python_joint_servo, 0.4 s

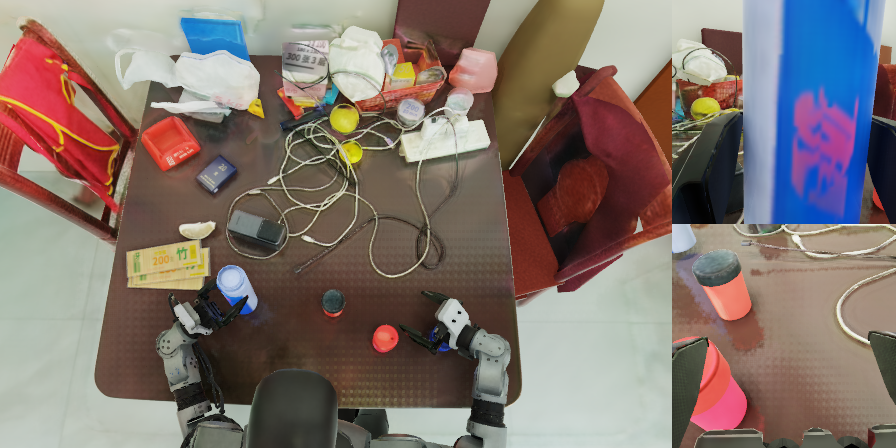R joints -10 -49 -17 -3 33 22 72, 268 -195 109, 47 80 -36, 83 -55 -13, 81. L joints -12 21 29 0 -35 0 -71, 285 174 147, 64 -70 30, -74 -67 0, 57. Camera 76 -40 1108, 35 2 -94, 6 -100 0
right.servo_j([-0.180, -0.860, -0.302, -0.050, 0.585, 0.378, 1.256])
right.gripper.move(0.081)
left.servo_j([-0.207, 0.361, 0.499, 0.000, -0.611, 0.008, -1.245])
left.gripper.move(0.057)

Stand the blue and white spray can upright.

right.gripper.move(0.082)
left.servo_j([-0.227, 0.323, 0.482, 0.062, -0.603, -0.066, -1.286])
left.gripper.move(0.017)
